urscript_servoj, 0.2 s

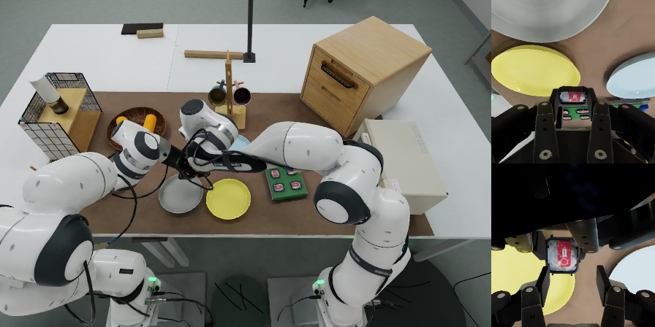R joints 32 21 20 -97 -12 116 -32, 402 121 127, 0 -3 -100, 100 2 0, 53. L joints -6 -17 -13 -151 -60 129 -65, 390 151 118, 1 -65 -76, 100 2 0, 37. Camera -156 -12 1037, 53 -2 -85, -1 -100 2
servoj([0.5658, 0.3671, 0.3505, -1.6951, -0.2078, 2.0201, -0.5550]) # right
rq_move(101) # right
servoj([-0.0972, -0.2949, -0.2269, -2.6312, -1.0502, 2.2446, -1.1416]) # left
rq_move(148) # left

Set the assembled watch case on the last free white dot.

servoj([0.5510, 0.3157, 0.3613, -1.7476, -0.1765, 2.0432, -0.5666]) # right
rq_move(103) # right
servoj([-0.0964, -0.2941, -0.2276, -2.6311, -1.0498, 2.2503, -1.1431]) # left
rq_move(255) # left
